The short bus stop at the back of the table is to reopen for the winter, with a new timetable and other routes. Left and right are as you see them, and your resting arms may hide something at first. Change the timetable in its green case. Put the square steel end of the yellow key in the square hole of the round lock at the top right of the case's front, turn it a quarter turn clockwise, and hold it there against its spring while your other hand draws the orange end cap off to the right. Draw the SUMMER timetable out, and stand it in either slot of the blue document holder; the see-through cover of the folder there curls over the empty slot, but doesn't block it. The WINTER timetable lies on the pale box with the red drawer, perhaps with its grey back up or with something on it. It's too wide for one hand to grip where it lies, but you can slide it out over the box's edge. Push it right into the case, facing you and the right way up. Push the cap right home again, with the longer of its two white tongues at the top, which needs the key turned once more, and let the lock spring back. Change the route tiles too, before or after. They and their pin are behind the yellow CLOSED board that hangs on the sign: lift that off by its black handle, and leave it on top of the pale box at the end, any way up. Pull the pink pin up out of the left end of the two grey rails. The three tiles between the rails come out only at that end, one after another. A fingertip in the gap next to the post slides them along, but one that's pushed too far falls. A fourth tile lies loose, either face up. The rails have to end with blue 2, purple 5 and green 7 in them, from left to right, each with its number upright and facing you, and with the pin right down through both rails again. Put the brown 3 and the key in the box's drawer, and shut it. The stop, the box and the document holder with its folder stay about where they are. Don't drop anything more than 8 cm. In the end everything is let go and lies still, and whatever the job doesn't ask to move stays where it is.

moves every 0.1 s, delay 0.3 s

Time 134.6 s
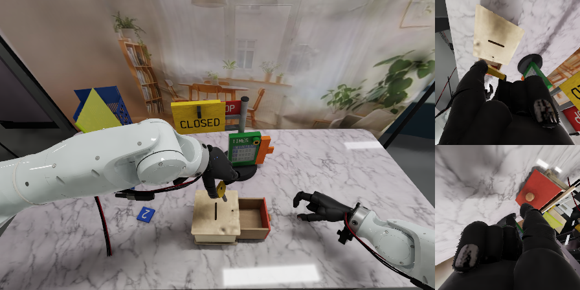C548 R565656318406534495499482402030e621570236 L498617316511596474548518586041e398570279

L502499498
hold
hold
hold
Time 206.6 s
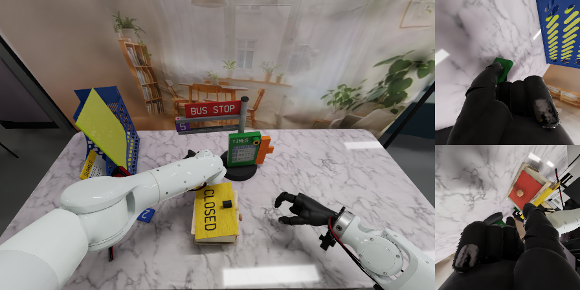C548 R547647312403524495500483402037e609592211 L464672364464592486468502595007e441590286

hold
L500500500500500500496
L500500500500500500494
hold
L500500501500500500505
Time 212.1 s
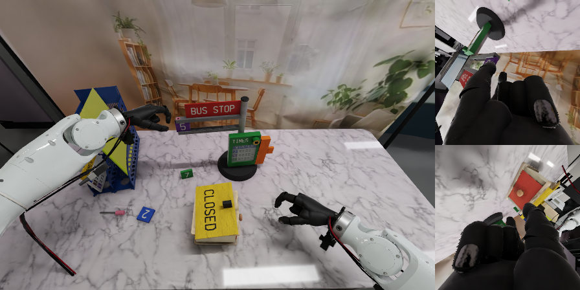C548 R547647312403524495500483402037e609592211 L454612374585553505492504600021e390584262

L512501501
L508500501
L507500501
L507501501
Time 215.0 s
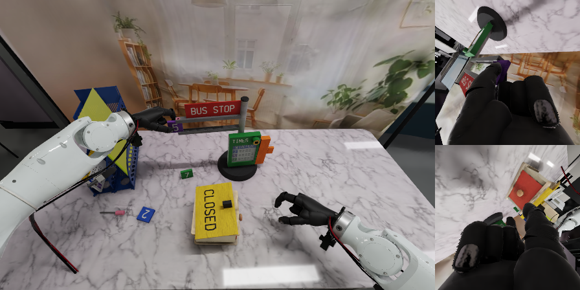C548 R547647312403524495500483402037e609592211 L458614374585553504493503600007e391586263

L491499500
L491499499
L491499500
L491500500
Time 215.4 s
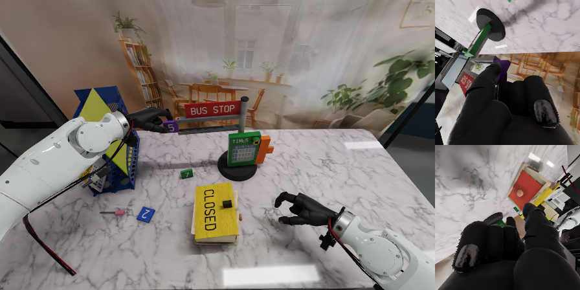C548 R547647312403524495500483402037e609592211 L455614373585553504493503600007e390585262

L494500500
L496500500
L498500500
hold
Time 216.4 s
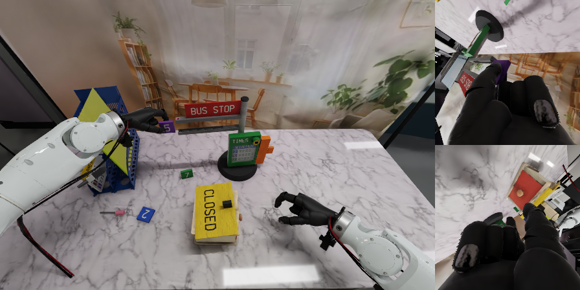C548 R547647312403524495500483402037e609592211 L452614373585553504493503600007e389585261

L500500496500498500497
L499501492500495500497
L499505480500490500497
L499510471499486500497
L505523470499490501497
L510531475499495501497
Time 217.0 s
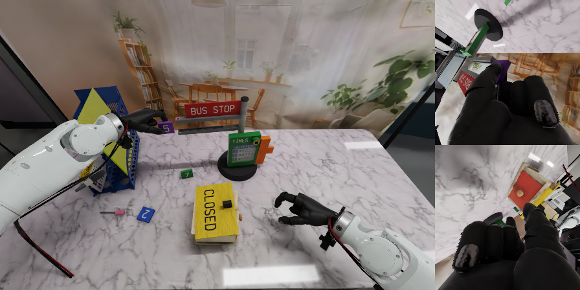C548 R547647312403524495500483402037e609592211 L451614371585553510487503599007e387585258

L511535478499496500497
L508524485
L509526486499498500497
L510528487500497500497
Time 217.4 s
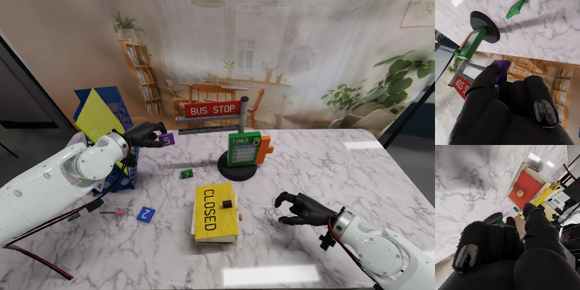C548 R547647312403524495500483402037e609592211 L452622362582553521473503596007e383586249

L514537482499498499497
L510525487
L508526488499498500497
L509529488500497500497
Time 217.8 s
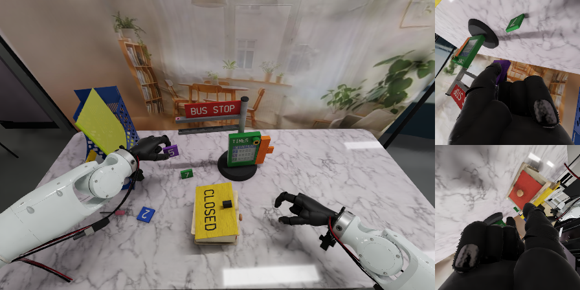C548 R547647312403524495500483402037e609592211 L456632357582552525470503595007e384589246

L513537482499497500497
L509525487
L509525488499499500497
L509528488500498500497
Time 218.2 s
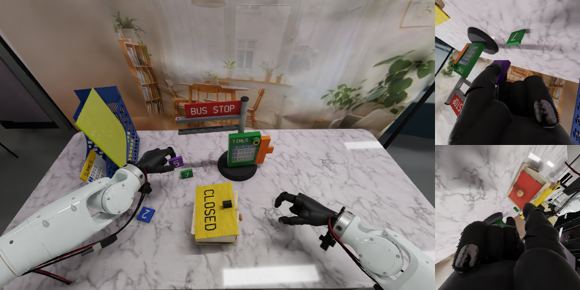C548 R547647312403524495500483402037e609592211 L459642353581552527466503594007e387594244

L513537482499497500497
L509525487
L508524488499499499497
L507523491500498500497
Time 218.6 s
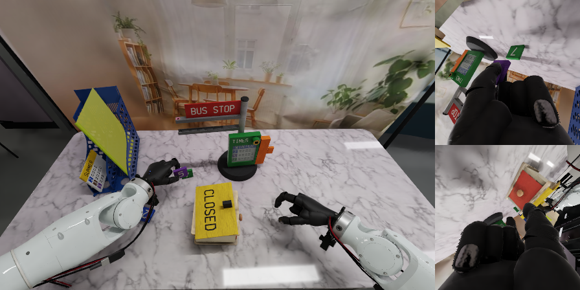C548 R547647312403524495500483402037e609592211 L462652348580552530464503593007e390598242

L508524489
L506520492
L503517496
L503513497500499500497
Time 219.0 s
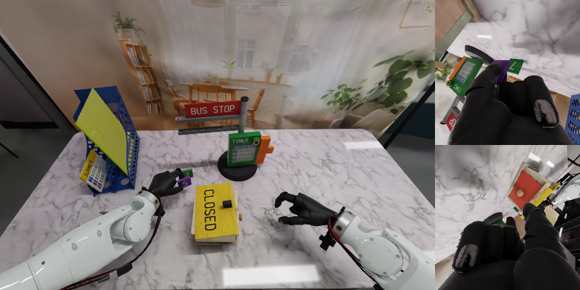C548 R547647312403524495500483402037e609592211 L465662344580552532461503592007e393602241

L503510498
L502510498
L501510498
L502509498
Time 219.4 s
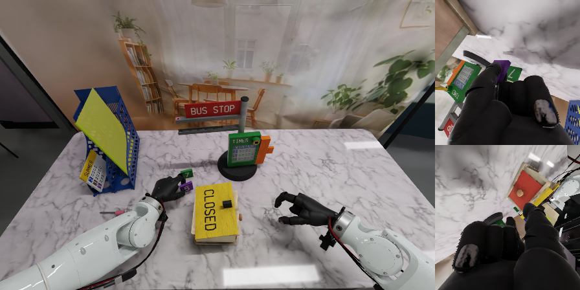C548 R547647312403524495500483402037e609592211 L466667343579552532460503592007e396605241

L502508499
L502508499
L501508499
L502505499
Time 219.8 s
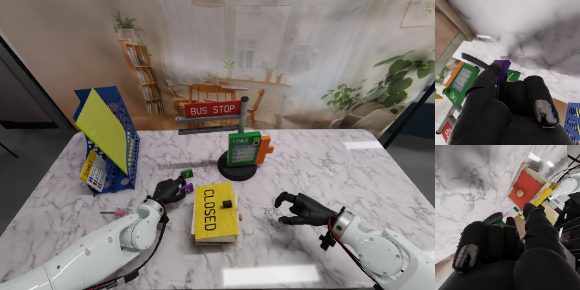C548 R547647312403524495500483402037e609592211 L466670343579552533460504592007e397606241

L502503499
L502501499
hold
hold
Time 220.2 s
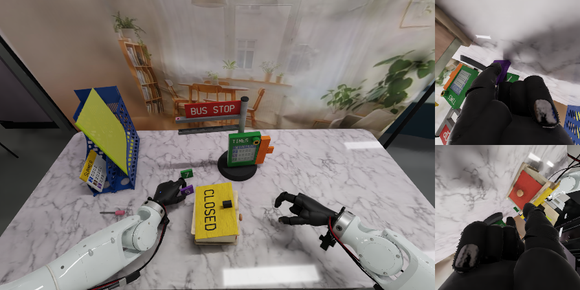C548 R547647312403524495500483402037e609592211 L466673343579552533460504591007e399607241

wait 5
L500500500500500500509
hold
L500500500500500500514
hold
L500500500500500500496
L500500501500500500494
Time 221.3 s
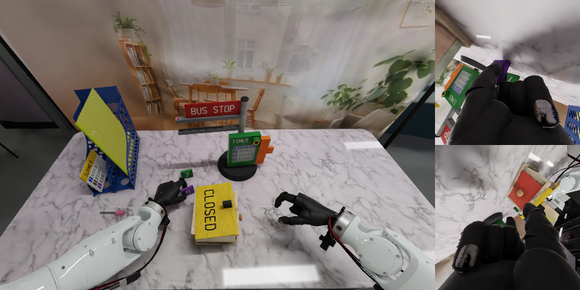C548 R547647312403524495500483402037e609592211 L466673343579552533460503592008e399607241

hold
L499500501500500500505
L499500501500500500505
hold
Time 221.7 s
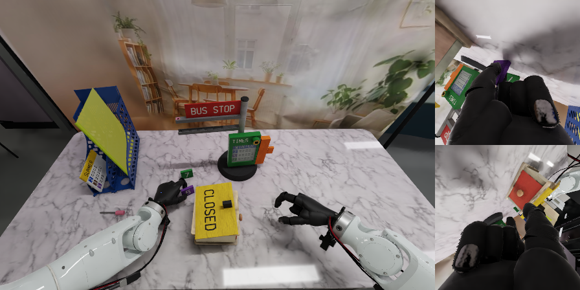C548 R547647312403524495500483402037e609592211 L467673343579552532460504592008e399607241

L499499500500500500508
L499499500500500500507
L499499499500500500510
L500499499500500500508
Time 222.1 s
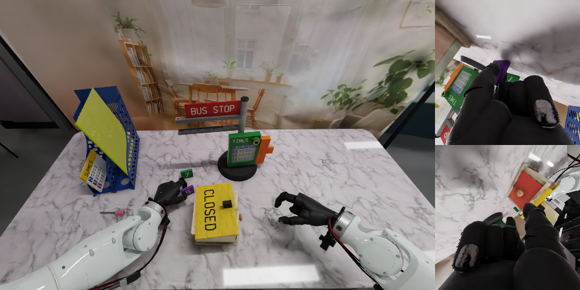C548 R547647312403524495500483402037e609592211 L466673343579552532460503592011e399607241

L494496497500500500505
L489494495
L481492492
L477489490
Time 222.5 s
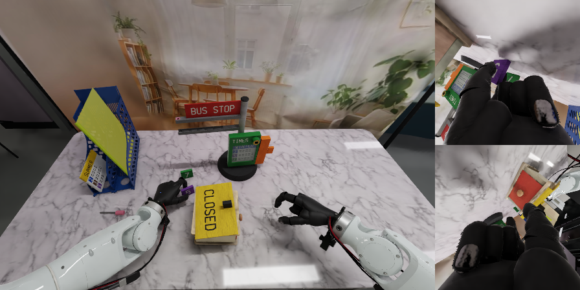C548 R547647312403524495500483402037e609592211 L466673343579552532460503592021e398606241

L473485498499502500500
L471482506500503500500
L476482521501505500500
L483485531501507499500
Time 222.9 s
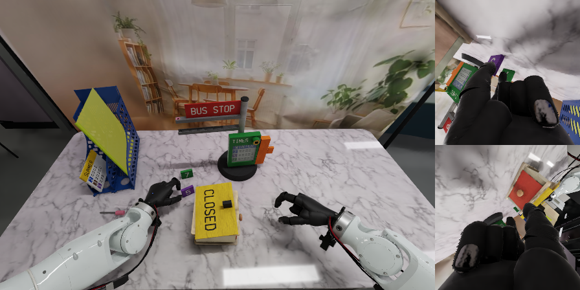C548 R547647312403524495500483402037e609592211 L459669340580552531461504592021e393603238

L486486536501507499500
L491490523501504500500
L497494520501503500500
L502499519500505500500
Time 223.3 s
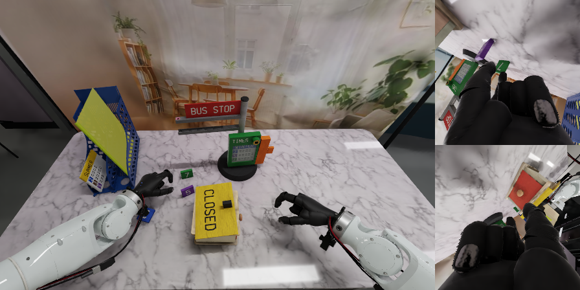C548 R547647312403524495500483402037e609592211 L452664345582551525469505595021e389598241

L502498522501504500500
L502498518501503500500
L502499514500503499500
L502500511500503500500
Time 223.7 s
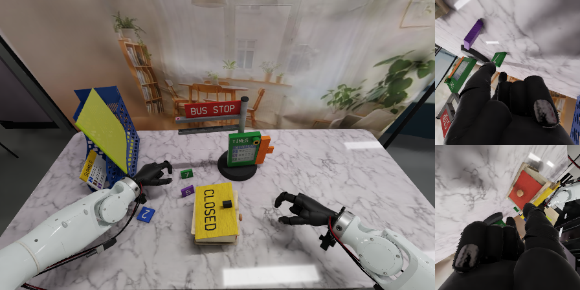C548 R547647312403524495500483402037e609592211 L450662355584551519476504597021e392598247

L501500507
L503501504
L505503502
L507503502
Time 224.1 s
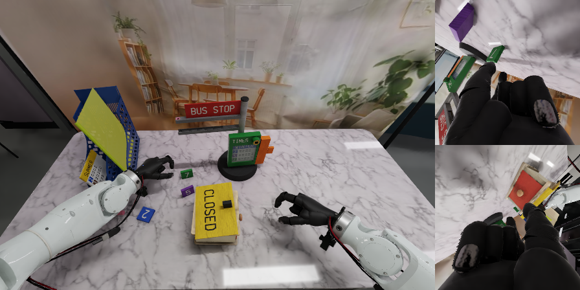C548 R547647312403524495500483402037e609592211 L451661360585550516480504598021e395599252

L507503503
L505503503
L502502501
hold
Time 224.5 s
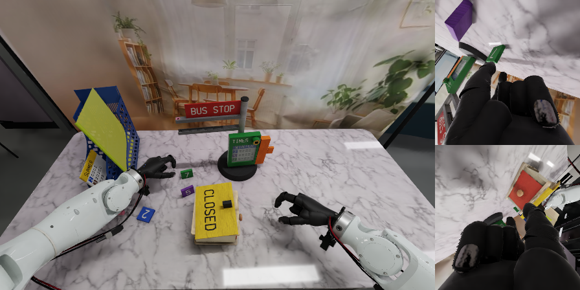C548 R547647312403524495500483402037e609592211 L453662361585550515480504598021e397600254

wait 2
L504506501
L509511502500498500500
L514515502
L514514501500498499500
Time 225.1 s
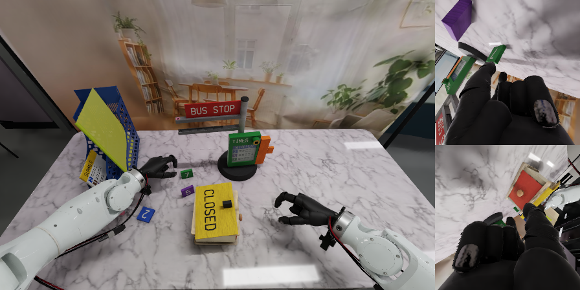C548 R547647312403524495500483402037e609592211 L454663362585550515480504598021e398601254

L511514501
L509511501500498500500
L508509500
L505505500
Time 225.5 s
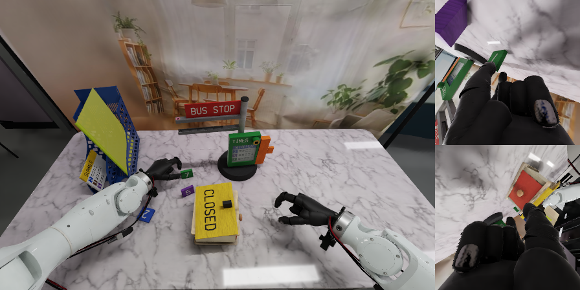C548 R547647312403524495500483402037e609592211 L458668363585550518478503597021e402603256

L504506499
L504505500
L507505500
L506505501
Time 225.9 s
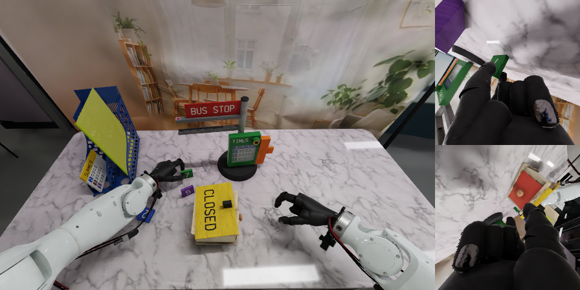C548 R547647312403524495500483402037e609592211 L460671363584550519476503597021e405605257

L505504501
L503502501
hold
L501499500500500500476
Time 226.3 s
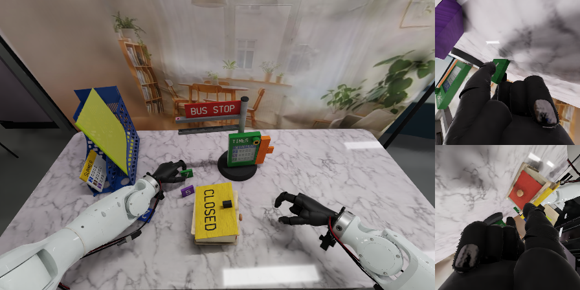C548 R547647312403524495500483402037e609592211 L462673363584550519476504597021e407606258

L501499500500500500476
hold
hold
hold
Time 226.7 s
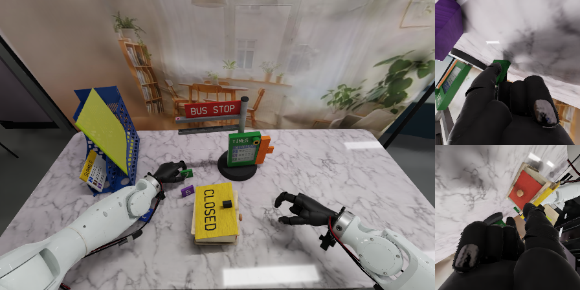C548 R547647312403524495500483402037e609592211 L463673364584550519476504597007e408606258

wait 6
L500494500
L500488500
L495472498
L490461497500499499497
L481452494500498499497
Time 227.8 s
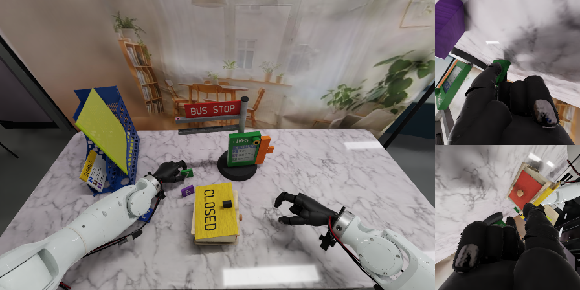C548 R547647312403524495500483402037e609592211 L463672364584551519476504597007e407606258

L477449491
L476447493500499500497
L478446497
L483444505500500500497
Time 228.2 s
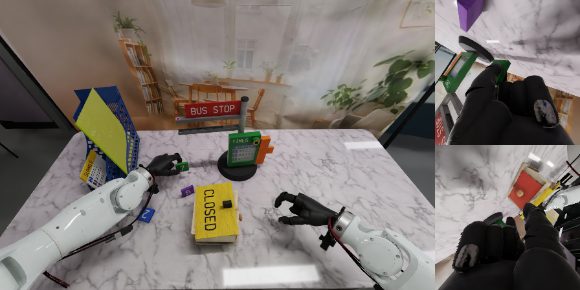C548 R547647312403524495500483402037e609592211 L459656362584550520475505597007e396600253

L486443511
L492441519501501500497
L496442523501503500497
L502455526501509500497
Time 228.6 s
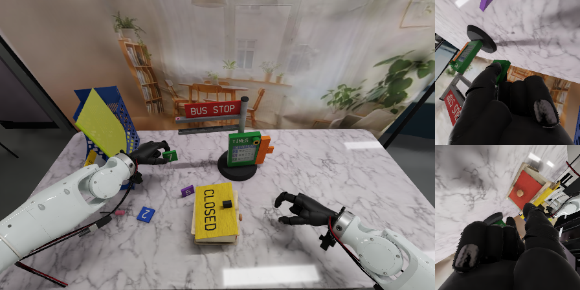C548 R547647312403524495500483402037e609592211 L451636361584550519474507596007e386591249

L506467527502513500497
L505482521501509499497
L504489514501505499497
L502496507500503500497
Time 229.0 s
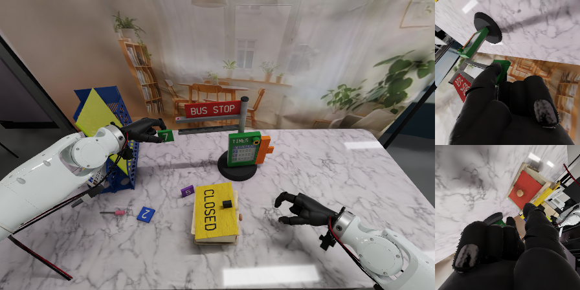C548 R547647312403524495500483402037e609592211 L451618368586551510483508598007e386586254

L502497504
L501498502
hold
hold
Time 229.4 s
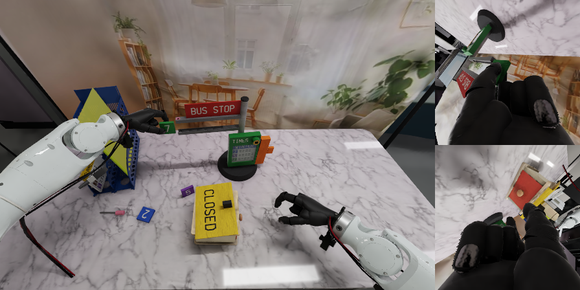C548 R547647312403524495500483402037e609592211 L452615373586550504491507599007e389585261

hold
L503500500501501499497
L505500499
L506500500
L507500500
L506500500
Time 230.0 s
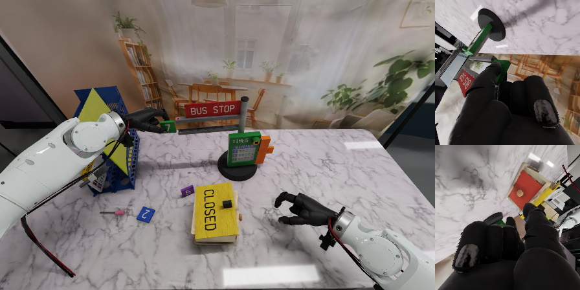C548 R547647312403524495500483402037e609592211 L453614373587550504492507599007e390585261

L506500500
L507500501
L508500500
L507500500
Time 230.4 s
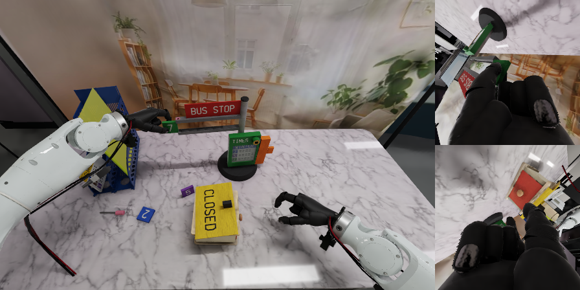C548 R547647312403524495500483402037e609592211 L454614373587550504492507599007e390586262

L504500500
L502500500
hold
hold
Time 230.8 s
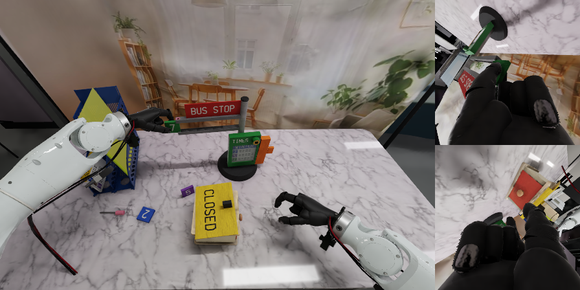C548 R547647312403524495500483402037e609592211 L456614374587550504491507599007e391586262

L505500500
L510500501
L514500501
L514500501
L512500501
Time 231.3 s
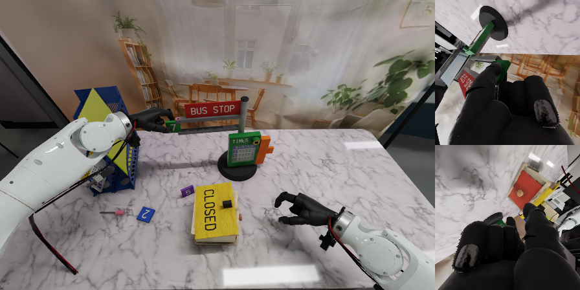C548 R547647312403524495500483402037e609592211 L457614374587550504491507599007e391586262

L507500501
L506500500
L506500501
L508500501
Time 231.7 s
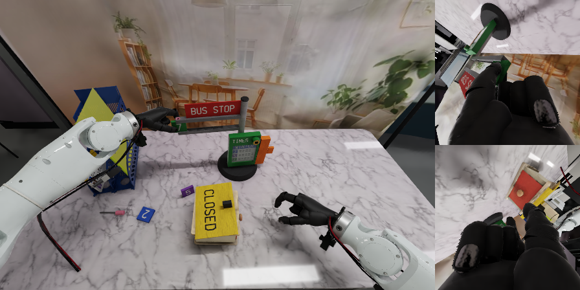C548 R547647312403524495500483402037e609592211 L462614374587550504491507599007e393587264

L505500500
L505500500
L506500501
L505500500
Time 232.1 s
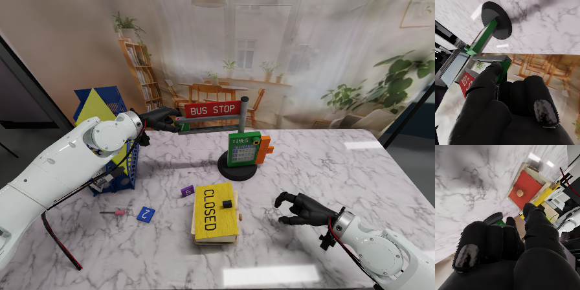C548 R547647312403524495500483402037e609592211 L465614375587550504492507599007e394588265

hold
hold
hold
L500500500500500499519
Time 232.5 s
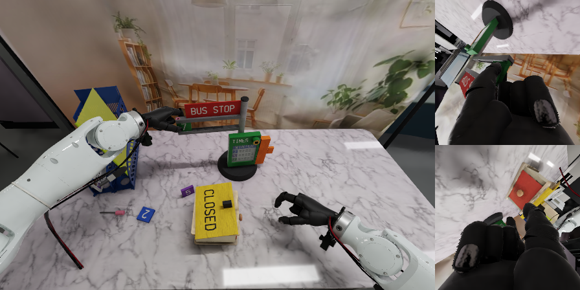C548 R547647312403524495500483402037e609592211 L466614375587550504492507599007e395588265

L500500500500500499519
L500500500500500500512
hold
hold
hold
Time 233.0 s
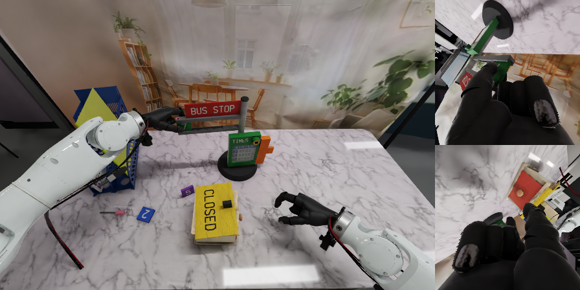C548 R547647312403524495500483402037e609592211 L466614375587549504492507599018e395588265

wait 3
L493500500
L487500499
L474501497
L465503494500499499500
L467504495
